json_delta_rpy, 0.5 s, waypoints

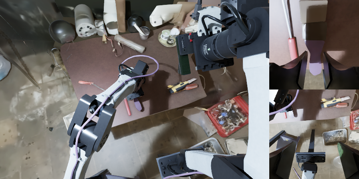R 279 -268 406, 47 0 -88, -3 -100 -1, 87. L 352 -99 44, 22 -2 -98, 9 -99 4, 32. Camera 93 -34 800, 37 -9 -93, -25 -97 0

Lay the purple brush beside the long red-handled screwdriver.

{"right": {"position": {"x": -0.1, "y": 0.0, "z": 0.0}}, "left": {"position": {"x": -4.3, "y": -5.5, "z": -23.4}, "rotation": {"roll": -1.6, "pitch": 0.3, "yaw": -2.4}, "grip": 0.00}}
